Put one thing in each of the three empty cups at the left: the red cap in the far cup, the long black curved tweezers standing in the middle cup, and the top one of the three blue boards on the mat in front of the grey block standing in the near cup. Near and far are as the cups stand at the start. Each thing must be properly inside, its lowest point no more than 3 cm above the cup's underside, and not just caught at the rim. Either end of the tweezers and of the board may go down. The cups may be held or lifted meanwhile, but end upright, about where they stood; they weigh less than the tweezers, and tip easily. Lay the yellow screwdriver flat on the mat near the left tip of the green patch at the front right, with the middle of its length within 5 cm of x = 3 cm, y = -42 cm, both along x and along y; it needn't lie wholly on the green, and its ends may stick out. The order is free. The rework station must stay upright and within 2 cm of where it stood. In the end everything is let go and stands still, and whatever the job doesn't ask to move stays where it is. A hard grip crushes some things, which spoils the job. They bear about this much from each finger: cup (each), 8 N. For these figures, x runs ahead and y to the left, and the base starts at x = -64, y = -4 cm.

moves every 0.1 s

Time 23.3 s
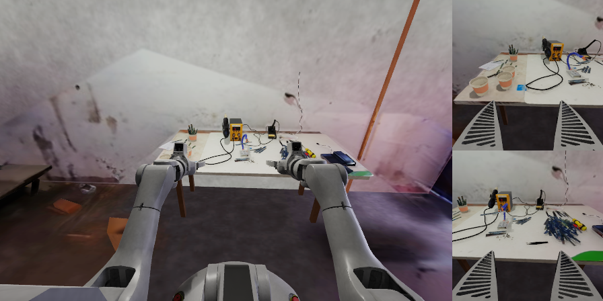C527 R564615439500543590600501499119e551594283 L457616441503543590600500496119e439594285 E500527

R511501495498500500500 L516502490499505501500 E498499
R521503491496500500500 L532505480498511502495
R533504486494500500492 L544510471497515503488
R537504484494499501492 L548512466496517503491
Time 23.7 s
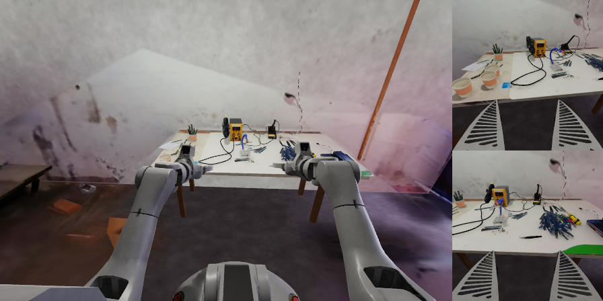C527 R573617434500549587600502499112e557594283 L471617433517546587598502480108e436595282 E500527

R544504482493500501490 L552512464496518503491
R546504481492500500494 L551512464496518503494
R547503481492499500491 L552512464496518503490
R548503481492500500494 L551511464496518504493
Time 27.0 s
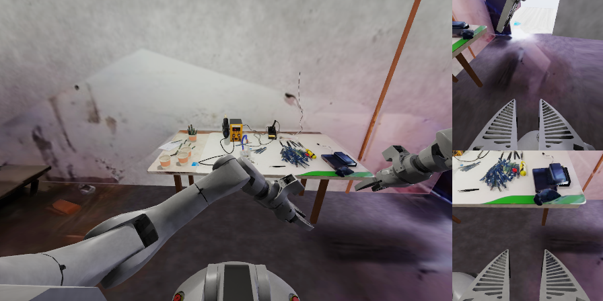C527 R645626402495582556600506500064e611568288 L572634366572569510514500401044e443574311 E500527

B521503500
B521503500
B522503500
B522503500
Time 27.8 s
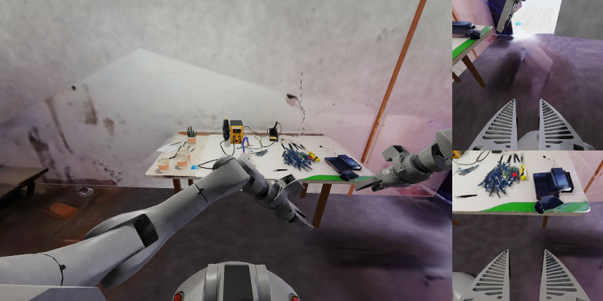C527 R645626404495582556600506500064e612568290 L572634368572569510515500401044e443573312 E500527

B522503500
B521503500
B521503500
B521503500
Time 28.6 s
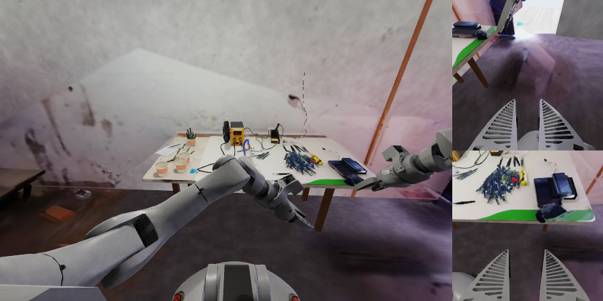C526 R648625403495582556600506500064e615567289 L575633367572569510515500401044e446573311 E500527

B522503500
B522503500
B522503500
B522503500
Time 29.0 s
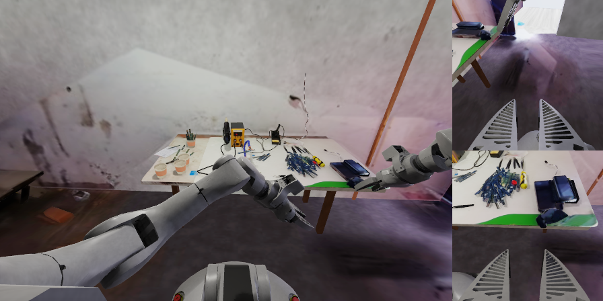C527 R643625405495582556600506500064e610567290 L570633369572569510515500401044e441573313 E500527

B522504500
B521504500
B521504500
B521503500
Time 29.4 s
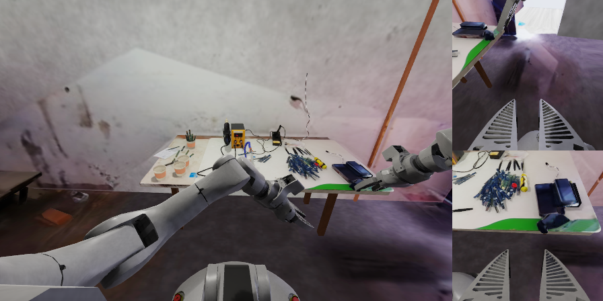C527 R643623400496582556600506500064e609565286 L570631365572569510514500401044e441571310 E500527

B521503500
B522503500
B522503500
B522503500
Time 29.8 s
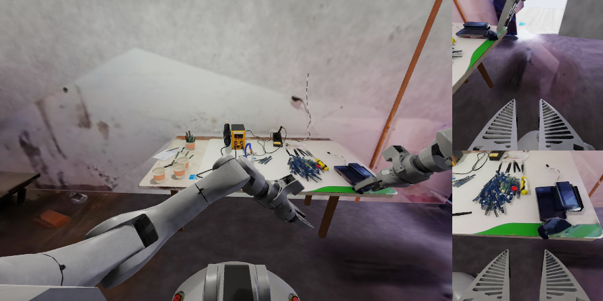C528 R647628405495582556600506501064e615570291 L574636369571569511516500401044e446575312 E500527

B522503500
B522503500
B522503500
B522503500
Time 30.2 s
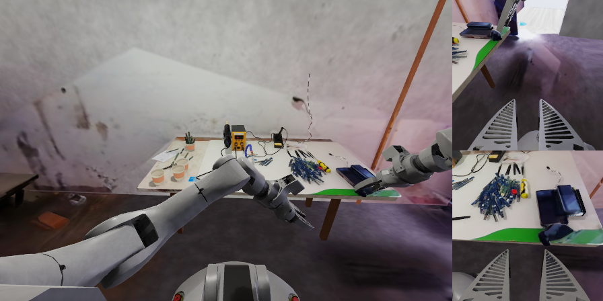C527 R642629404495582556600506501064e610571289 L570637367571569511515500401044e442576311 E500527

B521503500
B521503500
B521503500
B521503501
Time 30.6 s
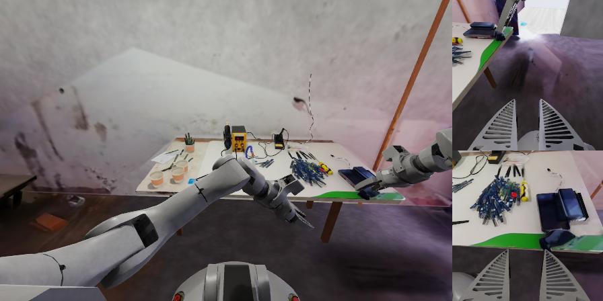C527 R643627407495582556600506501064e610569293 L570635371572569511515500401044e442574314 E500527

B522503500
B522503500
B522503500
B522503500
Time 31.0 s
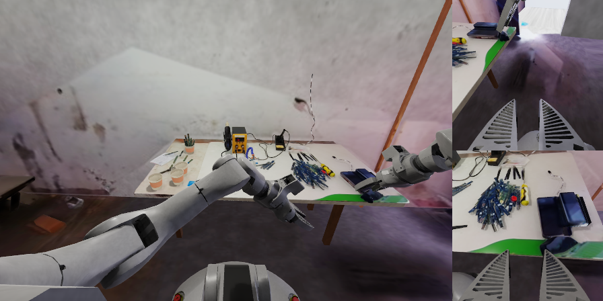C526 R645623408495582556600506501064e613565294 L573631371571569511515500401044e445571314 E500527

B522503500
B522503500
B522504500
B521504500
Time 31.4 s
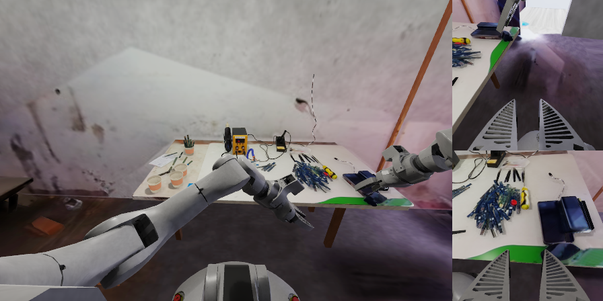C526 R645623405495582556600506500064e612565291 L572631369572569510515500401044e443570313 E500527

B521504500
B521503500
B521503500
B522503500
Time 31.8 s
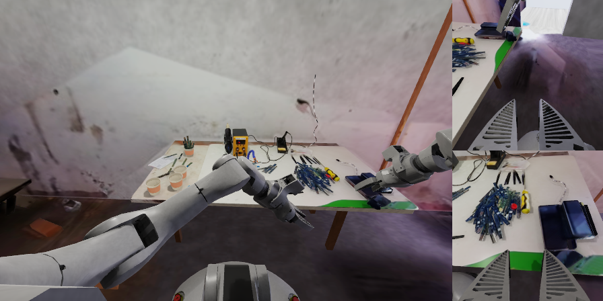C527 R644625404495582556600506501064e611567290 L571633368572569511515500401044e443572312 E500527

B522503500
B522503500
B522503500
B522503500
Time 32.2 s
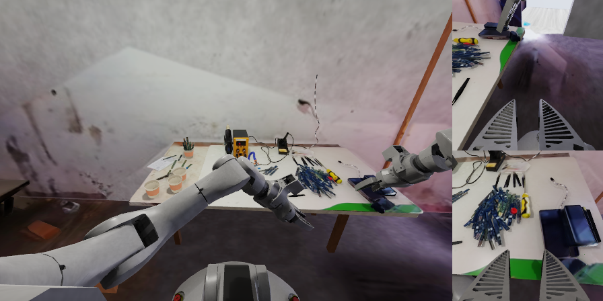C527 R639625405495582556600506501064e606567291 L567633369572569510515500401044e438572313 E500527

B522503500
B522503500
B521503500
B521503500
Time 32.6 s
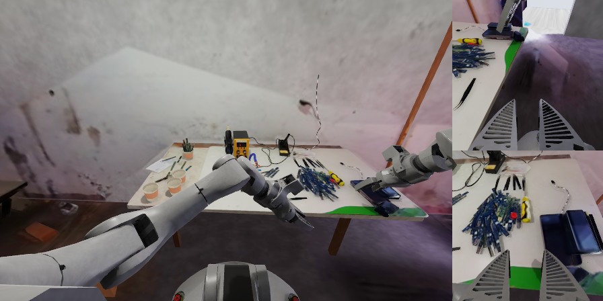C527 R647626402495582556600506500064e614568287 L574634366572569510515500401044e446573310 E500527

B521503500
B521503500
B522503500
B522503500
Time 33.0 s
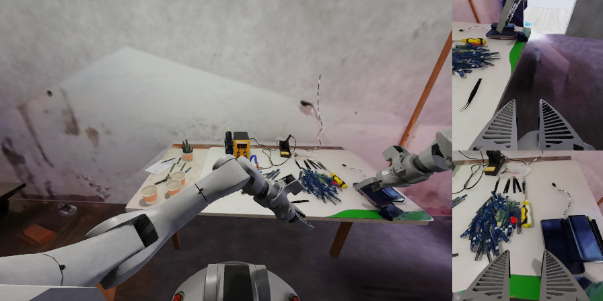C526 R643625403495582556600506500064e610567289 L570633367572569510514500401044e442573312 E500527

B522503500
B522503500
B522503500
B522503500
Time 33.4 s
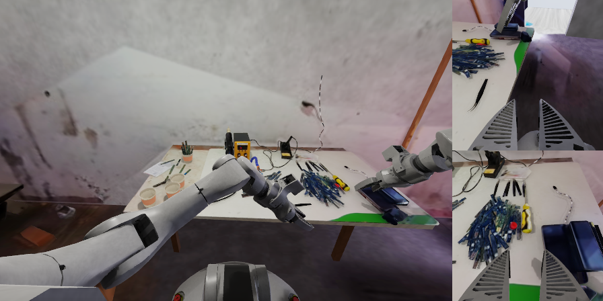C527 R639627403495582556600506501064e607569289 L567635367572569511515500401044e438575311 E500527

B522504500
B521504500
B521504500
B521503500
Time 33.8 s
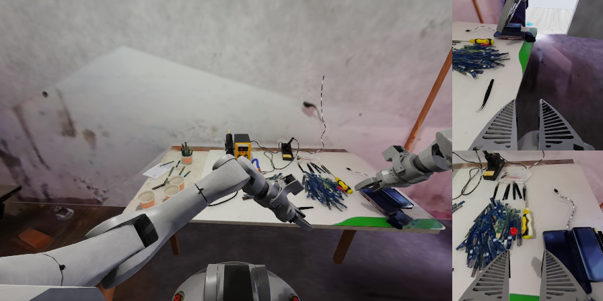C528 R644629404494582556600506502064e612571290 L571637367571569511516500401044e443576310 E500527

B521503500
B522503500
B522503500
B522503501
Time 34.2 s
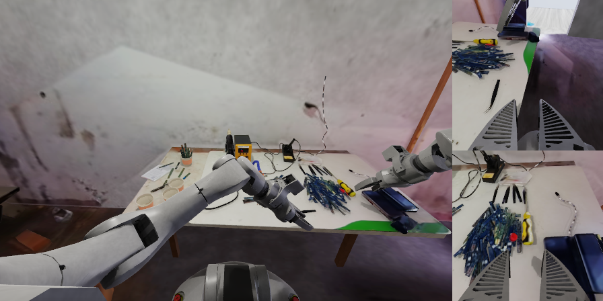C527 R646625404495582556600506501064e614567290 L574633367571569511516500401044e446572310 E500527

B522503500
B522503500
B522503500
B522503500
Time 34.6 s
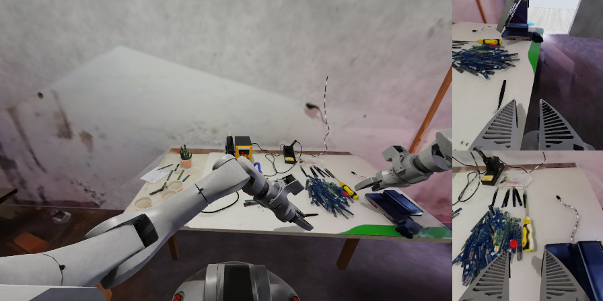C526 R644624403495582556600506501064e611566289 L571632367572569510515500401044e443571311 E500527

B522503500
B521503500
B521503500
B521503500
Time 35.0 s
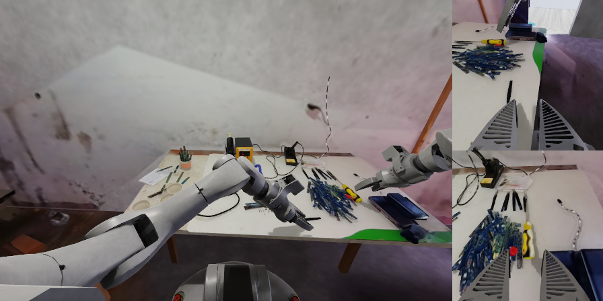C527 R640629400496582556600506499064e605571286 L567637365572569509513500401044e438576311 E500527

B521503501
B522503500
B522503500
B522503500
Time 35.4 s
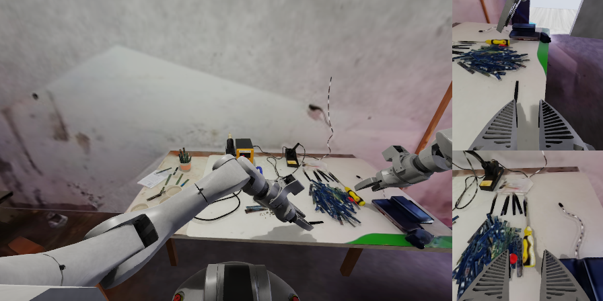C526 R644625405495582556600506501064e612567291 L572633368571569511516500401044e444573311 E500527

B522503500
B522504500
B522504500
B517503500
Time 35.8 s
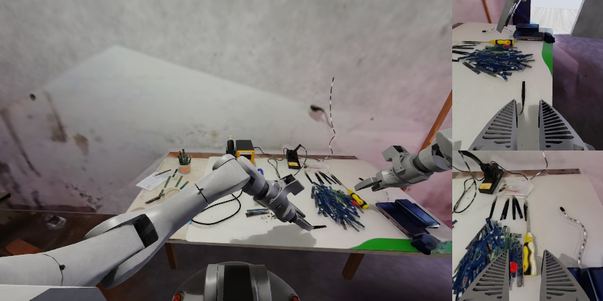C527 R642623403495582556600506501064e609565289 L569631367572569511515500401044e441570310 E500527

B512502500
B507502500
hold
hold
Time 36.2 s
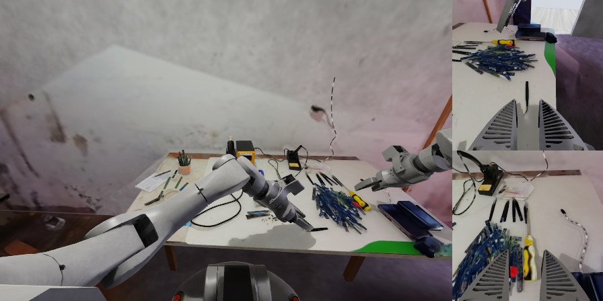C527 R645625404495582556600506501064e613567290 L573633367571569511515500401044e445572311 E500527

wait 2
R500507507500499500493 L508506501501500501493
R501514515500499500493 L516513503501499501493
R500520525500499500485 L522517505501499500485
R499523531501499500485 L524519505500499500485
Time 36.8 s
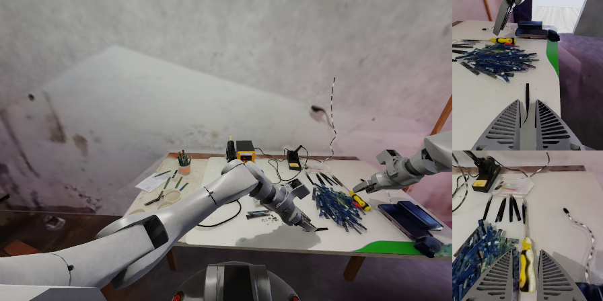C527 R646633410495583555600505502046e609565295 L579639368571570512516500401026e450573311 E500527

R498522526501499501486 L516515503500500500491
R497521517501500501494 L508509502
R498514509 L502507503
R498511504 L501507502
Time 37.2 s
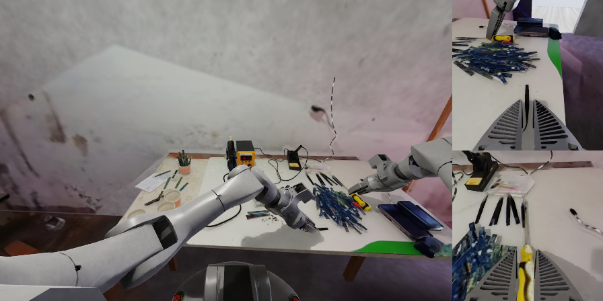C527 R646640416494582556600506502035e604563302 L582642369571569511516500401021e454572311 E500527

R499508502 L500505501
R499507501 L500503500
R500504500 L499503500
L499503500
